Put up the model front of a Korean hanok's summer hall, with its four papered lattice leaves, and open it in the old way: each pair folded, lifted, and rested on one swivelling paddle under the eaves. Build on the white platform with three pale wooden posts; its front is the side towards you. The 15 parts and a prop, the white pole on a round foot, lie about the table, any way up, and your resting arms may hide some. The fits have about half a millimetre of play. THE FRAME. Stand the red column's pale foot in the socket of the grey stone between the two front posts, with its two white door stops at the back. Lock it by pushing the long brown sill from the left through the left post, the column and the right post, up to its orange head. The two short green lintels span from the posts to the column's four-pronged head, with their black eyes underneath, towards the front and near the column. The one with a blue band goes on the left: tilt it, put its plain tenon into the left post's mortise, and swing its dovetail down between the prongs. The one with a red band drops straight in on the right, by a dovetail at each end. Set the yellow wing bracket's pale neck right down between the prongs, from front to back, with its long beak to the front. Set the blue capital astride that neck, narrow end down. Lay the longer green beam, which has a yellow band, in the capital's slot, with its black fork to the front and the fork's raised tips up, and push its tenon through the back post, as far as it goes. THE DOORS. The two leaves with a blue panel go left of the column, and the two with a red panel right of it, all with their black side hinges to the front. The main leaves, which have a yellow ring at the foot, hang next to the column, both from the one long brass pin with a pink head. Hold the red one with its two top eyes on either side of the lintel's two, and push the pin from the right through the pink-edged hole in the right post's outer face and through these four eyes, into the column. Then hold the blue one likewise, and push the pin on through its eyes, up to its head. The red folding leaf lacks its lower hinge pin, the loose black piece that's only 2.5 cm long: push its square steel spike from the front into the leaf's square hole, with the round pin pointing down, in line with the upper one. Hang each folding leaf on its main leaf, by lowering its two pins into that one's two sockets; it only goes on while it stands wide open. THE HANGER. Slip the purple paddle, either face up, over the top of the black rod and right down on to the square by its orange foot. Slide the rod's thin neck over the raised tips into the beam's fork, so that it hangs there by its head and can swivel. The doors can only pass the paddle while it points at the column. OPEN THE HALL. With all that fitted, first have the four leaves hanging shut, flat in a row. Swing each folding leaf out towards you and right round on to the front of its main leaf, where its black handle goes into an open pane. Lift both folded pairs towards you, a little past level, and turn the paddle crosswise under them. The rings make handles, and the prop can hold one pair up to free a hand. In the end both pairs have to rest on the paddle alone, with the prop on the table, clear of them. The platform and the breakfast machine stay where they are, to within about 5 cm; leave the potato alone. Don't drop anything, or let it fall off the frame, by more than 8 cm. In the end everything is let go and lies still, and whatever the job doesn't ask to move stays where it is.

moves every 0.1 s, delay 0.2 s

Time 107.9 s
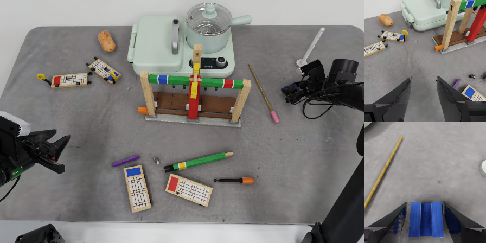C560 R592672381467570563589501545045 L431627313535557574590500457032

R500500501500501499488
R500500501500501500488
R501488500
R501476500
R500462496498502500490
R500455492497504500490
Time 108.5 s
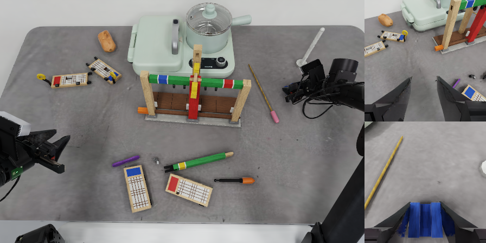C560 R592669381468571563589501545040 L431627313535557574590500457032

R489450486492508500490
R477447484488511500490
R463448485487513499490
R456453485487514499490
